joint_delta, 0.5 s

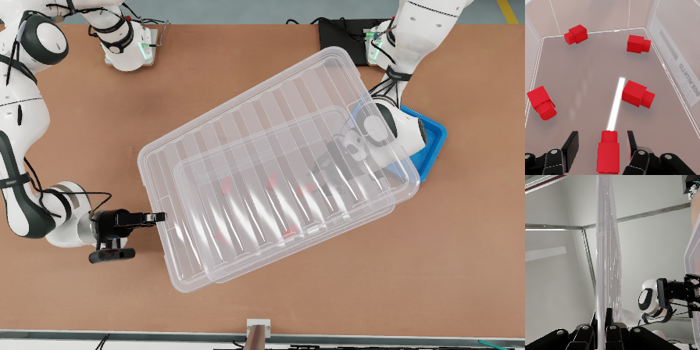R joints -15 64 27 -69 84 88 -31, 712 -224 309, -7 94 34, -14 33 -93, 10. L joints -30 26 3 -119 -86 146 126, 558 176 108, 16 -69 -71, -97 -23 0, 55. Camera 865 35 1058, -33 -2 -94, -1 100 -2

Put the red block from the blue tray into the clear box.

R500500500500500500500491 L502496498497500499499501
